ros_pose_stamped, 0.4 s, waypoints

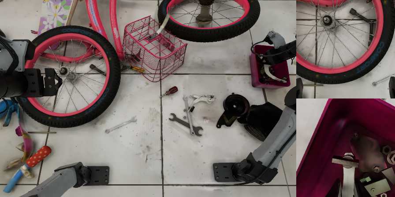R 480 -504 56, 21 12 -97, 34 -94 -4, 15. L 276 350 304, 45 0 -89, 0 -100 0, 98. Camera 79 56 719, 32 -1 -95, -2 -100 0
right_pose: {position: {x: 0.4795, y: -0.5037, z: 0.0556}, orientation: {x: -0.978, y: -0.169, z: -0.115, w: 0.042}}
right_gripper: {position: 0.0154}
left_pose: {position: {x: 0.2759, y: 0.3501, z: 0.3036}, orientation: {x: 0.972, y: -0.001, z: 0.233, w: 0.002}}
left_gripper: {position: 0.0982}

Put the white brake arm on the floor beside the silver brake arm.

right_pose: {position: {x: 0.4863, y: -0.4984, z: 0.1272}, orientation: {x: -0.972, y: -0.174, z: -0.153, w: 0.021}}
right_gripper: {position: 0.0000}
